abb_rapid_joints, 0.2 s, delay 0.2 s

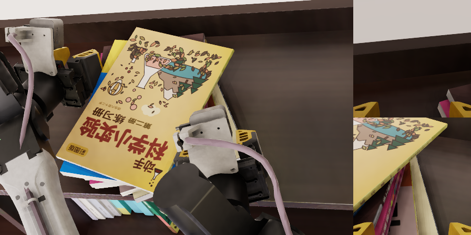R joints 59 117 124 -32 40 17, 376 208 448, 90 27 -34, 29 -96 1, 49. L joints 34 122 133 -38 40 17, 529 456 454, 93 -14 -35, -14 -99 1, 46. Camera 3 -4 1115, 50 33 -80, 17 -94 -29
T_ROB_R: MoveAbsJ [59.3,117.3,123.8,-32.5,40.2,16.7], vmax, fine, tool0;
T_ROB_R: g_MoveTo 49.1;
T_ROB_L: MoveAbsJ [34.5,121.9,133.1,-38.2,40.2,17.4], vmax, fine, tool0;
T_ROB_L: g_MoveTo 46.0;

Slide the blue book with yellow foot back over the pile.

T_ROB_R: g_MoveTo 49.9;
T_ROB_L: MoveAbsJ [37.0,123.0,134.5,-38.9,39.9,17.4], vmax, fine, tool0;
T_ROB_L: g_MoveTo 46.5;
